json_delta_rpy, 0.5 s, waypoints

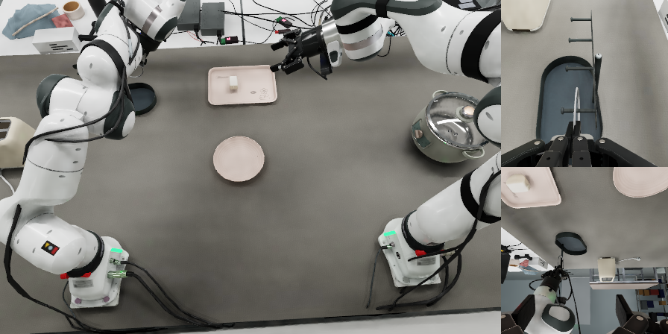R 521 -85 370, 10 86 -50, -99 12 0, 89. L 711 425 194, -4 64 -77, 100 6 0, 4. Camera -202 19 1081, 44 -2 -90, -6 -100 -1

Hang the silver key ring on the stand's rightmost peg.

{"right": {"position": {"x": 0.3, "y": 0.3, "z": -0.2}, "rotation": {"roll": 0.0, "pitch": -0.2, "yaw": 0.0}}, "left": {"rotation": {"roll": 0.1, "pitch": 0.1, "yaw": 0.0}, "grip": 0.19}}
